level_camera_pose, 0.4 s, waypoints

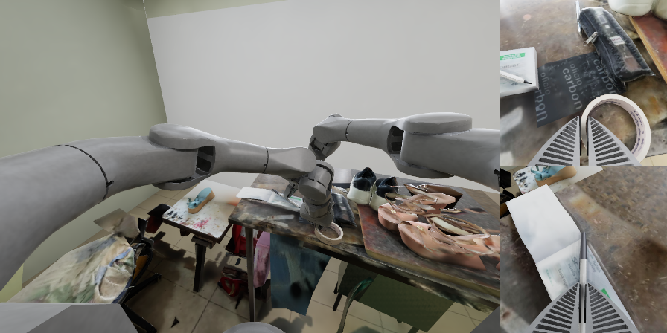R 174 517 702, -24 92 30, 80 1 60, 6. L 260 526 527, 28 87 41, 83 -1 -56, 9. Base. Camera 551, 0 46 89, 100 0 0
R544629426476592530580501560006 L565631382528587541583499444009 B500500500

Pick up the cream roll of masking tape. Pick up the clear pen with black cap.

R545630425477593530580501560000 L564632383528587541583499444000
